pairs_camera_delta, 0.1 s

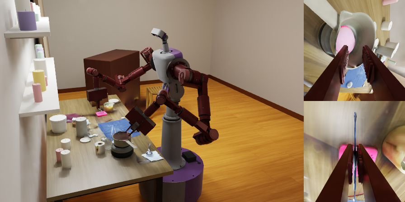R -448 54 2249, 0 94 34, 82 -20 54, 5. L -137 186 1593, -62 64 45, -72 -69 -1, 20. Base. Head 0 57. Camera 873, 0 -94 -34

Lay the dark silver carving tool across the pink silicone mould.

R: position x=-1 y=+0 z=+2 rotation rx=+0.0 ry=-0.1 rz=-0.1 grip=-4 | L: position x=+0 y=+0 z=+0 rotation rx=+0.0 ry=+0.1 rz=+0.0 grip=-1 | base forward=+0 left=+0 turn_left=+0.0 | head pan=+0.0 tilt=-0.1
